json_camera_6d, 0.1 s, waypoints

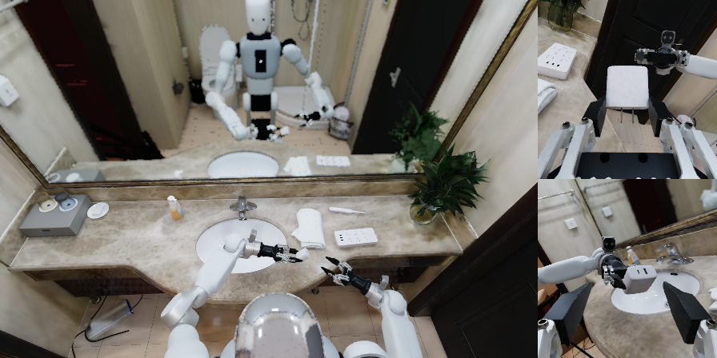R 236 352 1158, -85 -46 25, 42 -31 85, 75. L 139 345 1223, 99 17 -1, -8 39 -92, 50. Camera 1275, 1 -68 -73
{"right": {"position": [0.236, 0.352, 1.158], "rotation": [0.317, -0.828, -0.463, 0.421, -0.314, 0.851], "gripper": 0.075}, "left": {"position": [0.139, 0.345, 1.223], "rotation": [0.150, -0.903, -0.402, -0.077, 0.394, -0.916], "gripper": 0.050}}

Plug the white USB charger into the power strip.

{"right": {"position": [0.224, 0.346, 1.165], "rotation": [0.321, -0.857, -0.402, 0.273, -0.323, 0.906], "gripper": 0.074}, "left": {"position": [0.138, 0.341, 1.197], "rotation": [0.046, -0.933, -0.357, -0.124, 0.349, -0.929], "gripper": 0.007}}
